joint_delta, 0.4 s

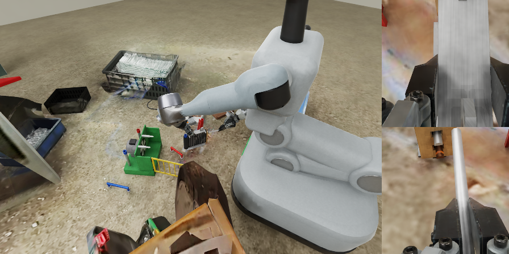R joints -71 37 -30 81 30 24 -1, 264 -181 65, 57 59 -57, 72 -69 0, 8. L joints -2 -75 88 -55 -28 -17 50, 374 -29 108, -36 -44 -82, -77 63 0, 29. Camera -36 773 1090, 34 -62 -71, -88 -48 0

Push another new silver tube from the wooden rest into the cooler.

R514501493500488489478493 L500500500500500500500471
